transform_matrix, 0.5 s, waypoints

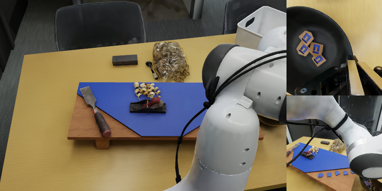R 376 -425 81, 16 2 -99, -98 13 -16, 4. Camera -253 185 920, 70 -9 -71, -13 -99 0
matrix: -0.125 -0.979 0.163 0.376 -0.991 0.130 0.020 -0.425 -0.041 -0.159 -0.986 0.081; gripper: 0.004

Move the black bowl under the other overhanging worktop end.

matrix: -0.130 -0.977 0.168 0.385 -0.992 0.129 -0.019 -0.406 -0.003 -0.169 -0.986 0.061; gripper: 0.000
